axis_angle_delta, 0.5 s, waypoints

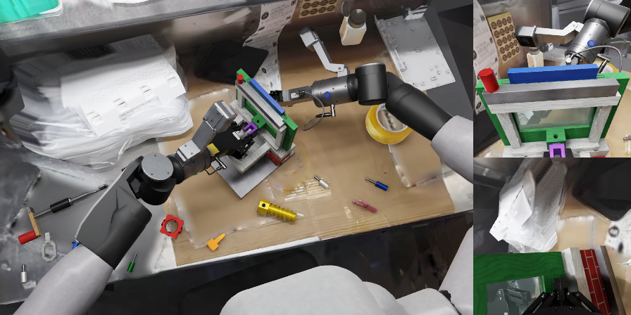R 512 -135 108, 33 79 -51, 3 -55 -84, 0. L 453 -87 119, 29 -81 -50, -94 -34 0, 23. Camera 108 61 1099, 29 -10 -95, -34 -94 0

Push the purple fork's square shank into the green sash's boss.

right position: 0.1 -0.1 0.0; rotation: -0.37 -0.23 -0.90 0.2
left position: 0.2 -0.2 0.0; rotation: -0.70 -0.37 0.61 0.1; gripper: 3.5
